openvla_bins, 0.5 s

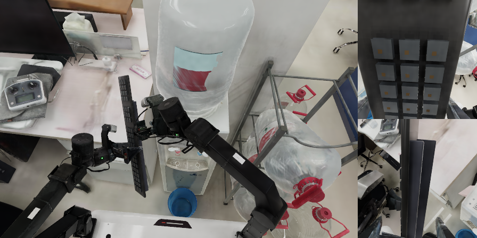R -115 22 723, -70 -4 71, 70 -23 67, 62. L -166 102 792, 77 -18 61, 63 8 -77, 81. Camera 932, 1 -55 -84

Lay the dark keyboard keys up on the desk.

158 128 93 128 128 128 179 84 110 135 147 104 161 116
